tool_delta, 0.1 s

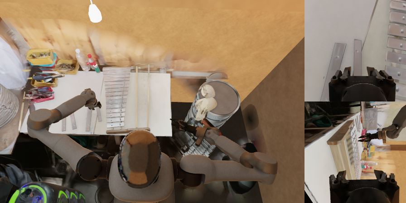R 162 1205 481, -86 25 45, -23 -97 10, 74. L -417 1330 643, -6 98 21, 95 -1 30, 43. Camera 1385, 2 88 47, 100 -2 0

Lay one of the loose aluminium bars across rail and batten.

R500500500500500500501 L490496533501499501506
